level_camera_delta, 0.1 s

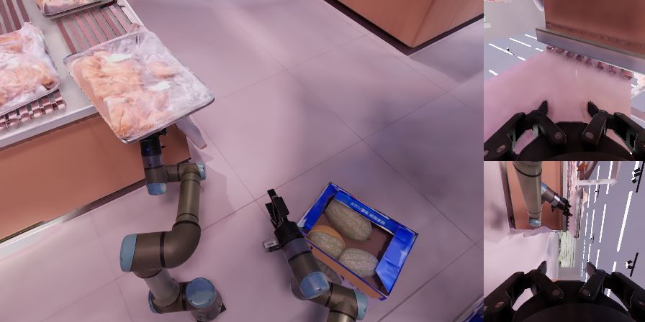R 79 934 521, -37 0 93, -1 -100 -1, 87. L -371 875 860, -12 -70 71, -99 10 -7, 88. Camera 1600, -1 82 58, 100 1 0

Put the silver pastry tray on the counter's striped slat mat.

R500501500500500500500 L475498525501500500500
